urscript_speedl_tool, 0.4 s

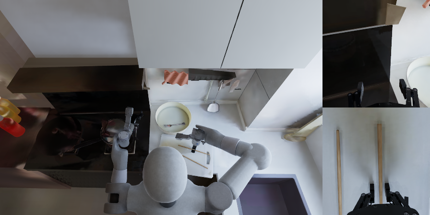R 208 1280 498, -1 100 0, 32 0 95, 20. L -201 1061 691, 16 28 95, 99 1 -17, 71. Camera 1307, -2 82 56, 100 2 0

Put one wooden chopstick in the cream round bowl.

speedl(in_tool([-0.001, 0.001, 0.007, 0.00, -0.02, 0.01]), a=5) # right
rq_move(255) # right
speedl(in_tool([0.000, 0.000, 0.000, 0.00, 0.00, 0.00]), a=5) # left
rq_move(0) # left
